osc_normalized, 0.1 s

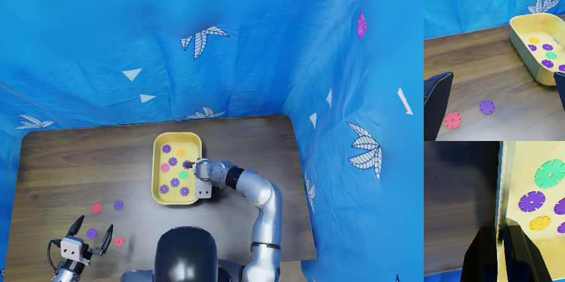R 333 -2 60, 27 12 -95, 3 99 13, 5. L 155 285 180, 91 -32 -27, -33 -94 2, 82. Camera 75 -44 1091, 32 0 -95, -4 -100 -1

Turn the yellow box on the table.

[0.003, 0.012, -0.002, 0.007, -0.002, 0.023, 1.00, 0.000, 0.000, 0.000, 0.000, 0.000, 0.000, -1.00]
